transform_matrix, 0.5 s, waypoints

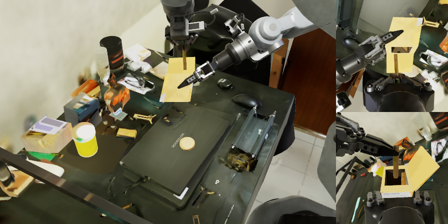R 495 -14 131, 60 65 -47, 24 -71 -66, 64. L 522 -75 217, 13 -44 -89, 89 44 -9, 9. Camera 159 675 771, 35 -63 -70, -87 -49 0
right matrix: 0.764 0.242 0.598 0.495 -0.281 -0.710 0.646 -0.014 0.581 -0.661 -0.474 0.131; gripper: 0.064
left matrix: -0.431 0.893 0.127 0.522 0.782 0.440 -0.441 -0.075 -0.450 -0.091 -0.888 0.217; gripper: 0.009

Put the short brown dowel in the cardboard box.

right matrix: 0.763 0.243 0.599 0.495 -0.280 -0.710 0.646 -0.014 0.582 -0.661 -0.474 0.131; gripper: 0.024
left matrix: -0.403 0.906 0.128 0.516 0.798 0.416 -0.436 -0.073 -0.449 -0.074 -0.891 0.205; gripper: 0.000
